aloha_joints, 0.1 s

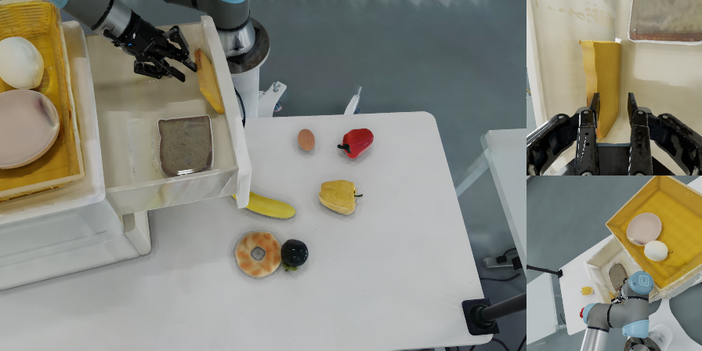R joints 97 -77 -123 -84 128 -34, 316 65 247, -26 59 -76, 50 -59 -63, 34. Camera 830 466 999, -42 -17 -89, -42 91 3
[1.689, -1.350, -2.144, -1.460, 2.239, -0.594, 0.39]

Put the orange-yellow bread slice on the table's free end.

[1.700, -1.335, -2.146, -1.492, 2.279, -0.591, 0.39]
